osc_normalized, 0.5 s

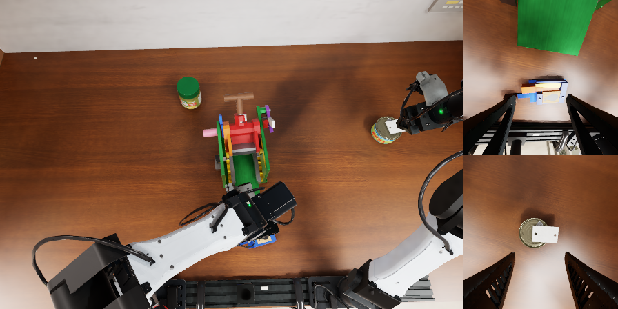R 408 -449 116, 27 5 -96, 24 -97 2, 73. L 153 -16 53, 4 -12 -99, 25 -96 12, 73. Camera 67 31 785, 36 0 -93, -2 -100 -1

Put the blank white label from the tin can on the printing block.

[0.041, -0.030, -0.070, 0.011, 0.015, -0.037, -0.53, 0.000, 0.000, 0.000, 0.000, 0.000, 0.000, -0.50]
